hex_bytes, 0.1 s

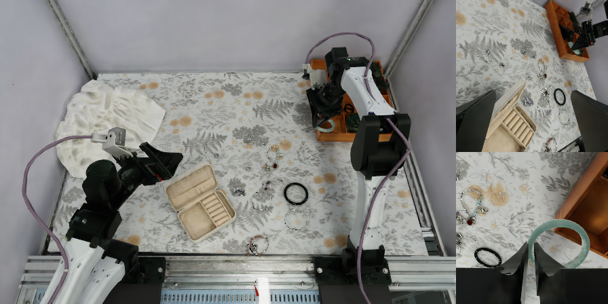R 260 863 618, -27 95 16, 91 20 37, 8. L -176 727 416, 45 20 87, 73 -64 -23, 92. Camera 971, -2 86 51, 100 2 0

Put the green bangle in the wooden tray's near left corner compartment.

7EA86B7F18477E6798F6F800800800800800800000
